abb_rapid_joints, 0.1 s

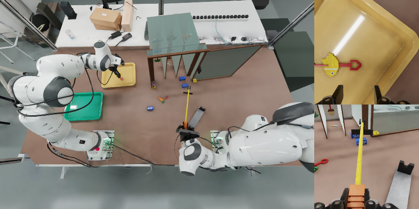R joints 79 1 25 -148 -54 106 152, 108 -170 163, 82 -15 -55, -18 -98 -1, 22. L joints -10 18 -2 -120 0 138 37, 565 396 115, 0 0 -100, -76 -64 0, 47. Camera -33 28 1051, 32 1 -95, -1 -100 -2
T_ROB_R: MoveAbsJ [79.1,0.7,24.5,-147.8,-54.2,105.8,152.4], vmax, fine, tool0;
T_ROB_R: g_MoveTo 22.5;
T_ROB_L: MoveAbsJ [-10.2,17.9,-2.2,-120.2,0.4,137.9,36.7], vmax, fine, tool0;
T_ROB_L: g_MoveTo 47.0;

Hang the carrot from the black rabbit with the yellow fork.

T_ROB_R: MoveAbsJ [79.1,1.0,24.4,-147.9,-54.3,105.9,152.5], vmax, fine, tool0;
T_ROB_R: g_MoveTo 0.0;
T_ROB_L: MoveAbsJ [-11.8,14.5,-3.9,-123.6,0.8,138.0,33.9], vmax, fine, tool0;
T_ROB_L: g_MoveTo 47.3;
